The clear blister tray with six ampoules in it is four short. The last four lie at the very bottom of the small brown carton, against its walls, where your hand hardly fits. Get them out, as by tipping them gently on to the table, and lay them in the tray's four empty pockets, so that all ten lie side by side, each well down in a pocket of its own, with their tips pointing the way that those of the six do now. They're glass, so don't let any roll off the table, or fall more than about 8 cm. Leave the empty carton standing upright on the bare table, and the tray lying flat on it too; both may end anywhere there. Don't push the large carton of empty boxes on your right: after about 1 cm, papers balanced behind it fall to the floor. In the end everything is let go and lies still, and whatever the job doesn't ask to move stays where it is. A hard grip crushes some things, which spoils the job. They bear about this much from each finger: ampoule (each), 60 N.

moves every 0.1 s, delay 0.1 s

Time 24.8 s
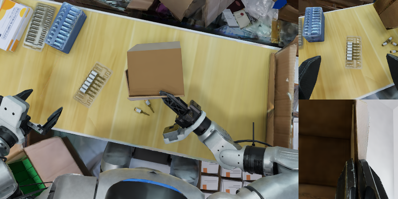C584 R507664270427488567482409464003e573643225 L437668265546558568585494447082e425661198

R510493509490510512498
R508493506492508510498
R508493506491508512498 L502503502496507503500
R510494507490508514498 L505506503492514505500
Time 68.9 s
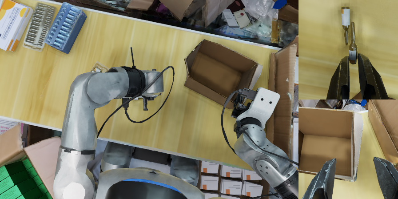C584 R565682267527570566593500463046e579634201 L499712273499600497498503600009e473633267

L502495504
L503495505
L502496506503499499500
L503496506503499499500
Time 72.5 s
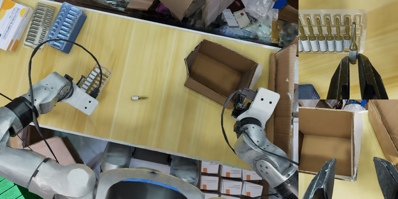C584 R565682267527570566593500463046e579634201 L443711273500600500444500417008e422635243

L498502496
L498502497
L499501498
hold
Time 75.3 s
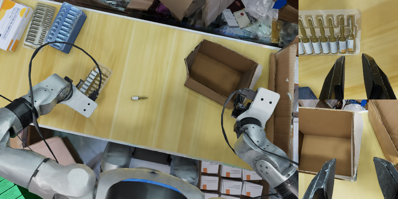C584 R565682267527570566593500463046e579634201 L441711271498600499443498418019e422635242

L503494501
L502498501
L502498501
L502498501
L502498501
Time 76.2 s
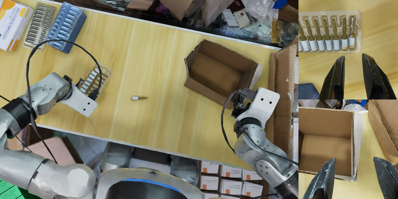C584 R565682267527570566593500463046e579634201 L442709272499600499443499418019e422634242

hold
L501500501501499499500e500500500
L508501505502497497500e501502502
L517502510502494493500e503504506
L528503516503490490500e506507511
L535504520504487488500e509509515
L538504521503484487500e511510517
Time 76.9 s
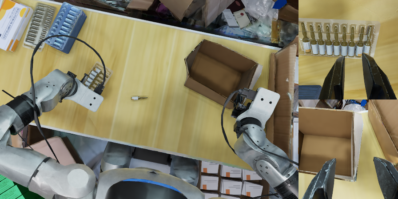C584 R565682267527570566593500463046e579634201 L451710277510599504451508413019e424636245

L541504522502481487500e514511519
L544503522501479488500e518511522
L543503521500478490500e521510523
L542504517498478492500e524508524
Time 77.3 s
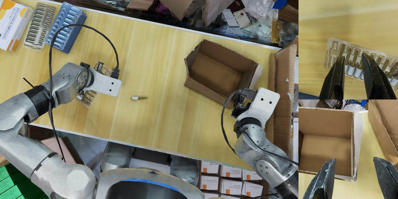C584 R565682267527570566593500463046e579634201 L467711285523597510474516405019e430639252

L539504512497479495500e527507523
L534504507496480499500e530504522
L530505500494482503500e532502521
L527505492493485507500e535500520
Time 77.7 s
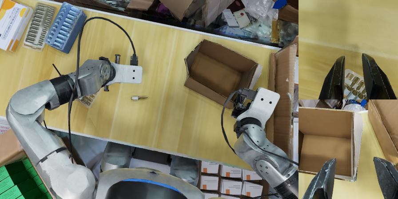C584 R565682267527570566593500463046e579634201 L482712288525596512497513401019e440641260

L519504487493487511500e535498517
L513502481493490514500e535496514
L509500478493494516500e535495511
L505497476493497517500e534494508
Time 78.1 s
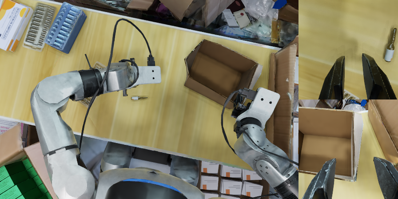C584 R565682267527570566593500463046e579634201 L489713282510599506507505400019e453641265

L501495477495499517500e531494506
L498493478496501517500e528493504
L495492481497502516500e525494502
L495492485498503513500e520494501
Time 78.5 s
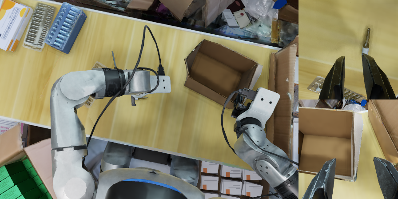C584 R565682267527570566593500463046e579634201 L490711274492600500506501400019e462639267

L495493489499503510500e515495500
L497495493499502507500e510497500
L498497498500501504500e506498500
L500498501
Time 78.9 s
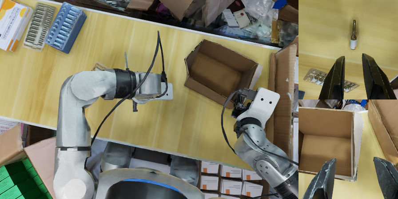C584 R565682267527570566593500463046e579634201 L488709270483598498504499400019e467638267

L501499502
L501499502
L501499502
L501499502
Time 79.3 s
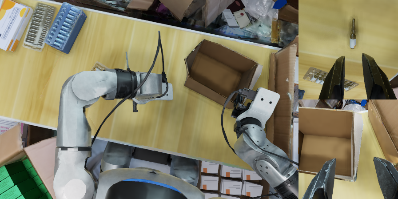C584 R565682267527570566593500463046e579634201 L489709270483598499504499400019e467638267

hold
hold
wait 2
L499506500
L498512499
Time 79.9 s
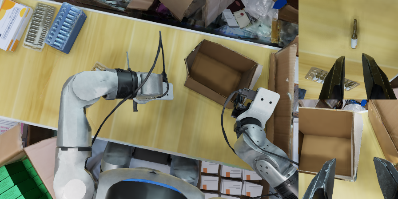C584 R565682267527570566593500463046e579634201 L488709271482598499503500400019e467638267

L498517498
L498518499
L498517499e503506499
L499513500e503502499
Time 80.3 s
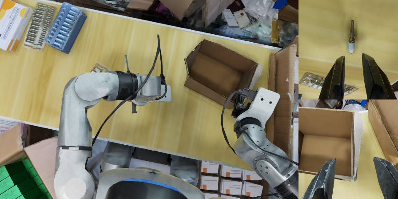C584 R565682267527570566593500463046e579634201 L487714270481598499504499400019e468641267

L499511500
L500511499
L500511499
L500510499
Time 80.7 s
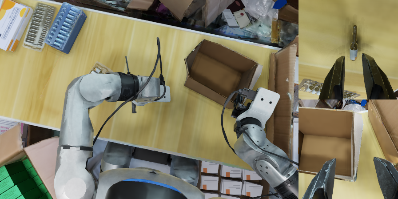C584 R565682267527570566593500463046e579634201 L487718270482598499504500400019e468642267

L500507500
L500505500
L499503499500500500493
L499503499500500500493
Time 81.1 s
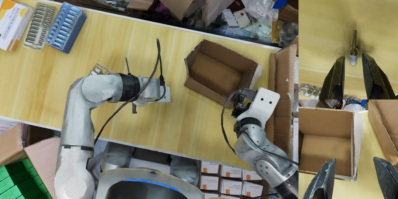C584 R565682267527570566593500463046e579634201 L487719270482598499504500400017e469643266

L499502499499500500495
L500502498
hold
hold
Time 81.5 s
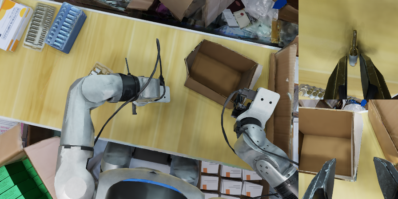C584 R565682267527570566593500463046e579634201 L487719270482598499504499400013e469643266

L500501499500500500493
L500501499500500500493
hold
hold
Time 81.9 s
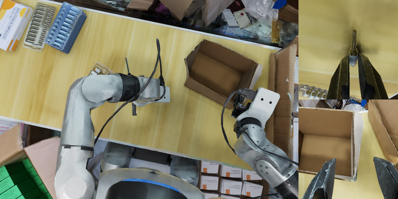C584 R565682267527570566593500463046e579634201 L487719269481598498504499400008e469643266

hold
L500498500
L500495500
L500490500
L500484501
L500481500
L500480500
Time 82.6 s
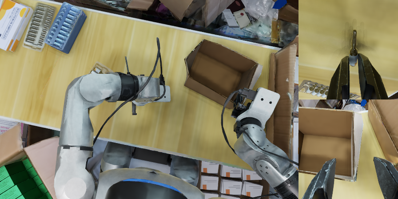C584 R565682267527570566593500463046e579634201 L487716270482598500504500400008e468641267

L501480499
L501486499
L501492499
L501496500
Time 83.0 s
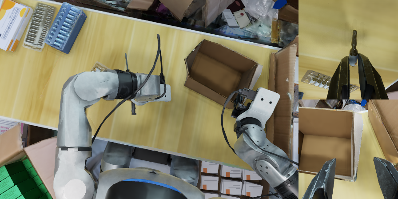C584 R565682267527570566593500463046e579634201 L487712270482598499504500400008e467638267

L501496501
L501496501
L501497501
L501498500
hold
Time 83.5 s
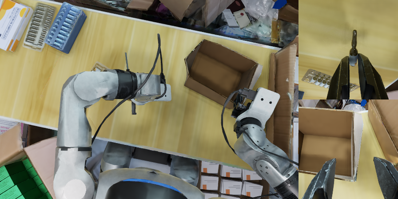C584 R565682267527570566593500463046e579634201 L487711270482598500504500400008e467638267

hold
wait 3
L500500502e499500500
L501501505501500498500e497500500
L503503512503500495500e494500500
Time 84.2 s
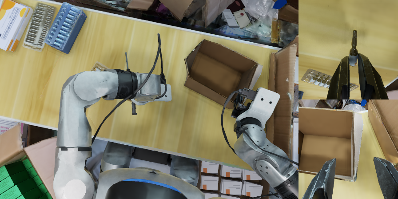C584 R565682267527570566593500463046e579634201 L487711270482598498504499400008e467638267

L505505519504500492500e491501500
L506506523505501491500e489502500
L504506527506502490500e487503500
L503505531507503489500e485503499
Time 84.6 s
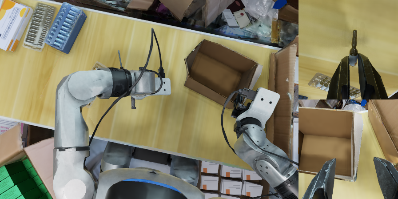C584 R565682267527570566593500463046e579634201 L489712277492600503504504400008e463638267

L502504533507506489500e484503499
L499502533507509491500e484503498
L495500532507512493500e483502498
L489499529506515495500e482502497
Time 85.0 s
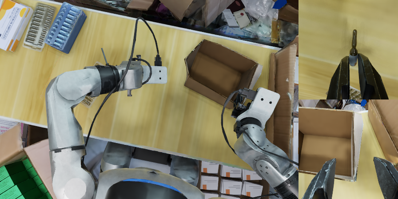C584 R565682267527570566593500463046e579634201 L488713287504599510498510401008e457638267

L484499525505517498500e481502496
L479500519504519502500e481502495
L474500514503520505500e482502495
L469500510502521508500e483501494
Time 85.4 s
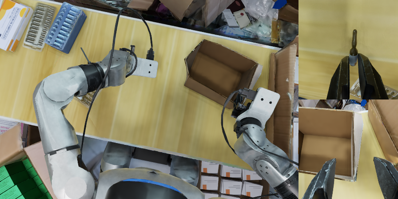C584 R565682267527570566593500463046e579634201 L482712294507599513478514403008e451639265

L466501506500521511500e484501494
L465502502498520513500e486501494
L464502500498517514500e488501495
L465502498498515513500e489500495
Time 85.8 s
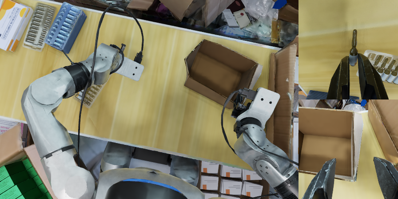C584 R565682267527570566593500463046e579634201 L470712296497599511456508410008e445639264

L467501498497512512500e490500495
L474502497497510510500e493501496
L482501498498506508500e496501498
L490501499500503504500e498501499
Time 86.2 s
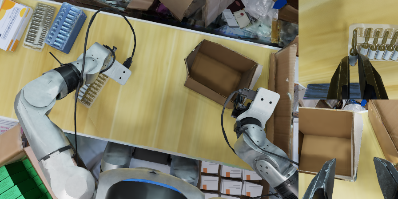C584 R565682267527570566593500463046e579634201 L461712295487599509446501416008e443638262

L495502499
L497502499
L497502499
L498502499
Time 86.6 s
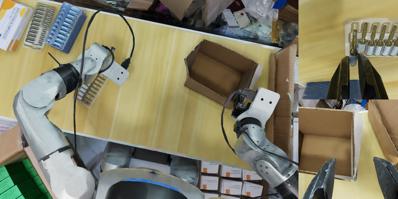C584 R565682267527570566593500463046e579634201 L460712295486599509445500416008e442638262

L498501499
hold
hold
hold
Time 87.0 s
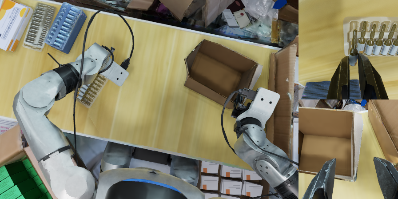C584 R565682267527570566593500463046e579634201 L460712295485598509445500417008e442639262

hold
L499506502
L497512503
L497511504
L498507503
L500506502
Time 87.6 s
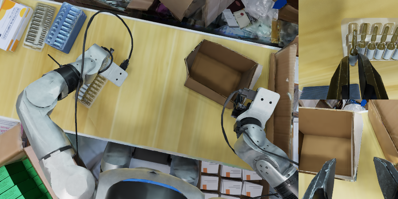C584 R565682267527570566593500463046e579634201 L459716295485599509445499417008e443641262

L501505501
L501503501
hold
hold
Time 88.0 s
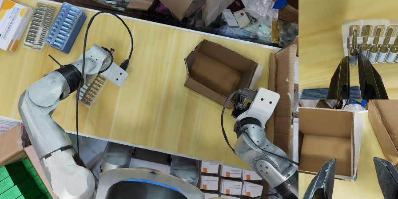C584 R565682267527570566593500463046e579634201 L459717295485599509445499417008e444642262

L501501501500501500506
L500501501500501501506
hold
hold
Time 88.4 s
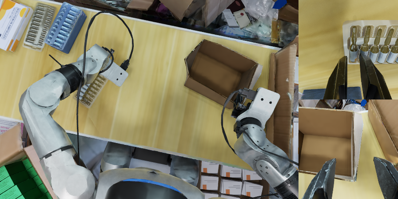C584 R565682267527570566593500463046e579634201 L459717296485598509444499417013e444642262

hold
hold
L501494500
L501488500
L501483500500500499511
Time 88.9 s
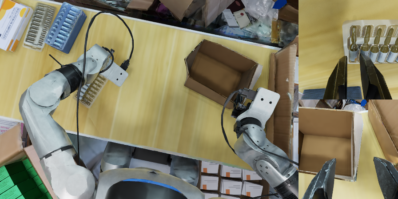C584 R565682267527570566593500463046e579634201 L459716296485598509443499418013e443641262

L500482500500499500511
L501482500500499499506
L502482500
L501482500
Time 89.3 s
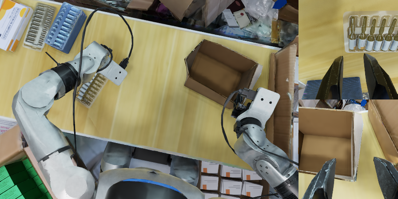C584 R565682267527570566593500463046e579634201 L459710296485598509444499417023e442637262

L502481500
L502485500
L502491500
L502496500
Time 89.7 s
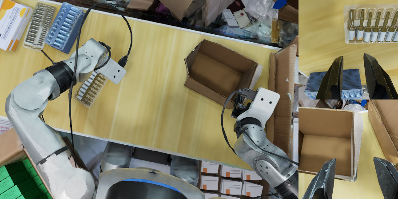C584 R565682267527570566593500463046e579634201 L459705296485598509443499418023e440634261

L502497501
L503497501
L502498501
hold
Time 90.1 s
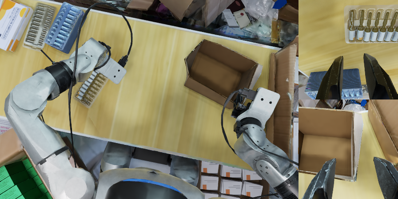C584 R565682267527570566593500463046e579634201 L459705296485598509444499417023e440634261

hold
hold
hold
hold
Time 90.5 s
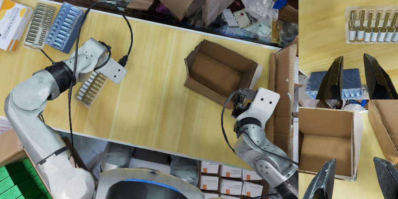C584 R565682267527570566593500463046e579634201 L459705296485598509444500417023e440634261

hold
hold
hold
hold
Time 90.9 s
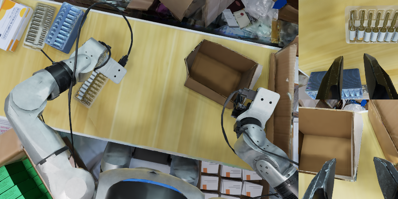C584 R565682267527570566593500463046e579634201 L459705296485598510444500417023e440634261

hold
hold
hold
hold
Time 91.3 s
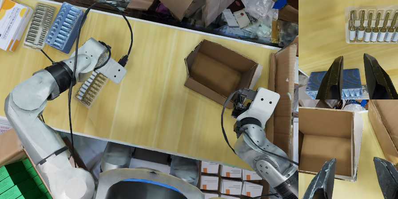C584 R565682267527570566593500463046e579634201 L459705296485598510444500417023e440634261

done
